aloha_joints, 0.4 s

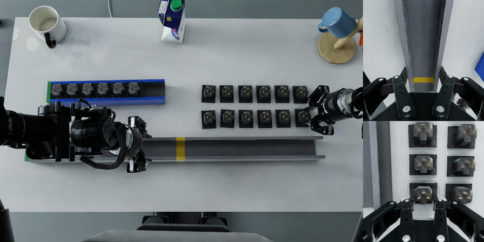R joints 80 -27 -74 47 79 32 -39, 364 -374 31, 3 26 -97, 100 -1 3, 32. L joints -94 17 41 -98 -82 18 5, 272 82 56, 0 -31 -95, 100 0 0, 62. Camera 149 -1 904, 23 -1 -97, -1 -100 1
[-1.649, 0.290, 0.724, -1.713, -1.436, 0.308, 0.088, 0.71, 1.405, -0.479, -1.300, 0.816, 1.377, 0.557, -0.678, 0.37]

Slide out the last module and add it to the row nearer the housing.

[-1.649, 0.290, 0.724, -1.713, -1.436, 0.308, 0.088, 0.63, 1.395, -0.472, -1.299, 0.817, 1.374, 0.555, -0.659, 0.53]
